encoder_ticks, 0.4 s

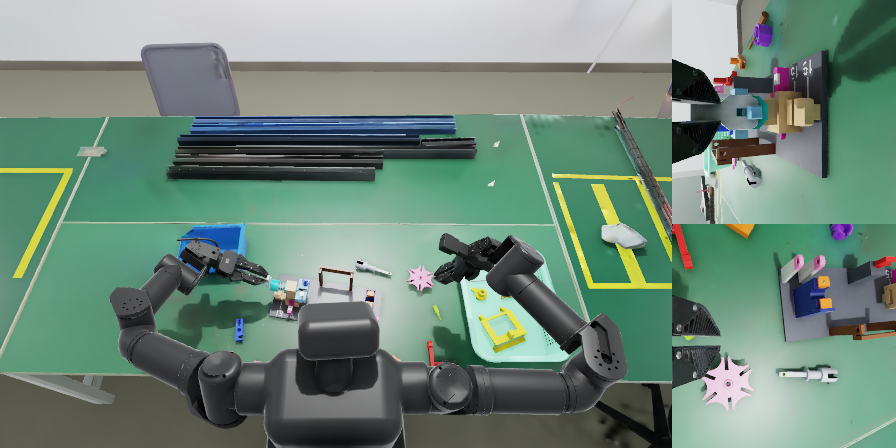R joints 81 -88 -80 -123 -36 39 60, 388 -321 233, 12 41 -91, 96 -27 1, 10. L joints 115 117 88 -71 -128 28 73, 410 246 152, -12 -85 -51, 99 -15 1, 17. Camera -161 -12 1384, 54 1 -84, 1 -100 -1
2970,1047,1137,645,1641,2490,2726,10,3360,3377,3051,1242,587,2363,2881,17

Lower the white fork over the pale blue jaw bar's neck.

2970,1047,1137,645,1641,2490,2726,10,3372,3388,3050,1263,589,2380,2882,0
